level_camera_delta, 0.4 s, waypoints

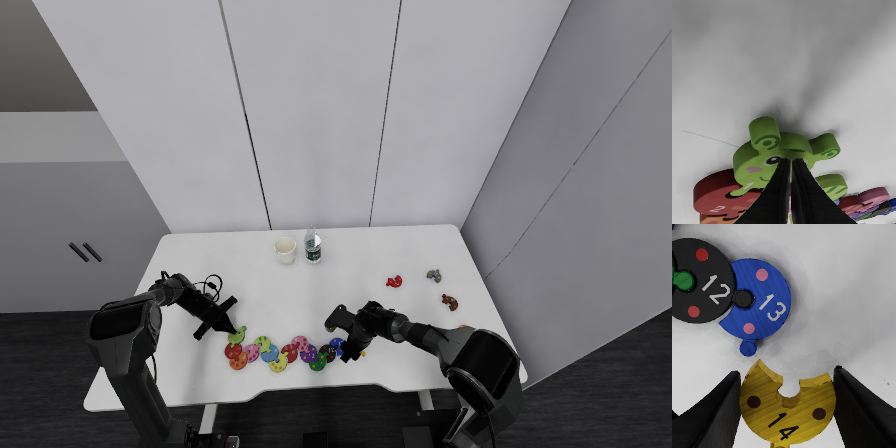R 62 830 319, -12 99 11, 60 -2 80, 49. L -302 854 369, 52 84 -16, 65 -27 71, 0. Camera 880, 1 72 69, 100 -1 0

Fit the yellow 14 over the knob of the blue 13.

R479504495499490501489 L499503498500501502500
